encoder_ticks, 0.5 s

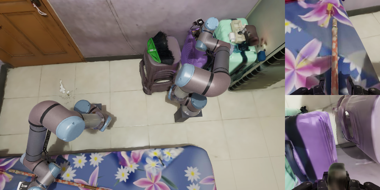R joints 63 -98 123 -137 -84 -14, 507 -478 708, 38 -8 -92, 20 98 0, 32. L joints 233 -77 118 -144 -116 -115, -440 709 600, 12 46 -88, 97 -24 0, 44. Camera -293 10 1839, 30 -2 -95, -7 -100 0
2765,934,3447,494,1092,1893,32,4700,1177,3396,414,725,743,44

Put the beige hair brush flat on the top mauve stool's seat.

2941,907,3528,447,1147,1767,0,4700,1177,3396,414,725,743,44
